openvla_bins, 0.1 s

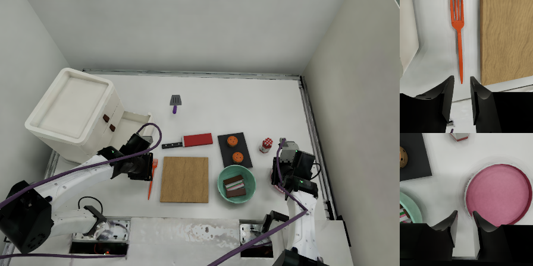R 296 165 915, 0 -12 99, 100 2 0, 22. L -204 169 917, 19 22 96, 98 0 -19, 25. Camera 963, 2 -47 -88

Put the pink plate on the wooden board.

128 128 128 128 128 128 63 129 128 128 128 128 128 72
